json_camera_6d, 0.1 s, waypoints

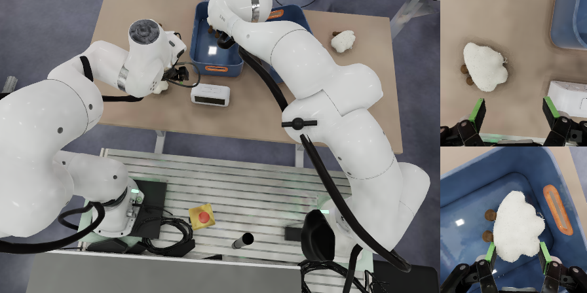R 27 -462 1127, -17 10 98, 53 -83 18, 61. L -180 -222 1024, -2 12 99, 100 -4 2, 82. Camera 987, 1 -32 -95
{"right": {"position": [0.027, -0.462, 1.127], "rotation": [-0.830, -0.550, -0.090, 0.530, -0.829, 0.181], "gripper": 0.061}, "left": {"position": [-0.180, -0.222, 1.024], "rotation": [-0.039, -0.992, 0.117, 0.999, -0.037, 0.024], "gripper": 0.082}}

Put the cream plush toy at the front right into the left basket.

{"right": {"position": [0.024, -0.456, 1.144], "rotation": [-0.828, -0.552, -0.099, 0.529, -0.828, 0.185], "gripper": 0.021}, "left": {"position": [-0.195, -0.224, 1.027], "rotation": [-0.242, -0.965, 0.104, 0.968, -0.233, 0.089], "gripper": 0.082}}
